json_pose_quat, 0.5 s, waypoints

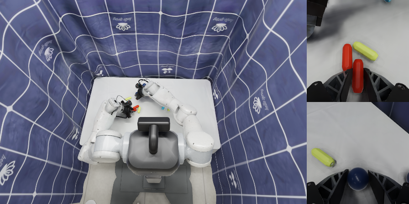R 534 145 18, 31 53 -79, 87 -50 0, 34. L 385 171 16, 26 -49 -83, -88 -47 0, 19. Camera -177 -8 1230, 47 2 -88, 3 -100 0
{"right": {"position": [0.534, 0.145, 0.018], "rotation": [0.163, -0.818, -0.474, -0.282], "gripper": 0.034}, "left": {"position": [0.385, 0.171, 0.016], "rotation": [0.151, 0.820, -0.492, 0.251], "gripper": 0.019}}

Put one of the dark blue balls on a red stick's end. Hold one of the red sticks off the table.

{"right": {"position": [0.532, 0.145, 0.031], "rotation": [0.164, -0.819, -0.473, -0.281], "gripper": 0.022}, "left": {"position": [0.387, 0.171, 0.028], "rotation": [0.154, 0.821, -0.487, 0.256], "gripper": 0.002}}
